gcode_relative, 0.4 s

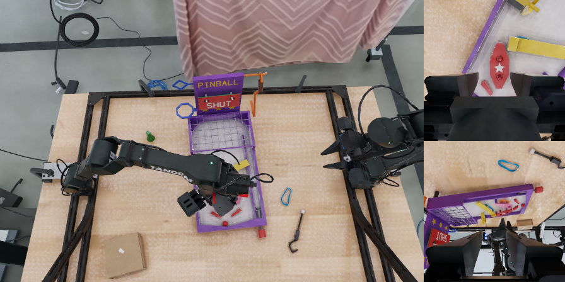R -6 -285 219, 0 72 -69, -100 2 1, 34. L -56 38 88, 8 0 -100, 56 -82 4, 49. Camera -312 22 997, 43 1 -90, -2 -100 -2

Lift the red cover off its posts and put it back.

T1 G91 G1 X0.0 Y0.0 Z0.0 A0.0 B0.0 C0.0 S33.8
T2 G91 G1 X2.9 Y-3.4 Z-1.0 A0.3 B-0.1 C0.2 S50.3
